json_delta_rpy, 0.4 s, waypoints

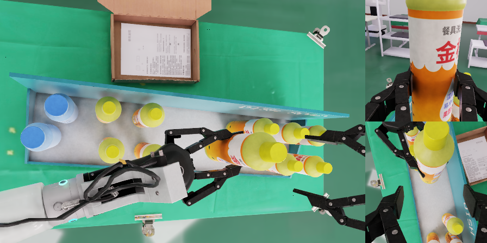R 409 -100 509, 15 52 -84, 96 -29 0, 71. L 429 -47 412, 22 -97 -1, -97 -22 3, 45. Camera 464 180 889, 2 -26 -96, -3 -96 26

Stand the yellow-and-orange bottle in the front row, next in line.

{"right": {"position": {"x": -0.8, "y": 0.4, "z": -0.2}, "rotation": {"roll": 0.5, "pitch": -0.5, "yaw": 0.5}, "grip": 0.67}, "left": {"position": {"x": -0.7, "y": -1.8, "z": 1.1}, "rotation": {"roll": 0.1, "pitch": -1.3, "yaw": -0.1}, "grip": 0.30}}
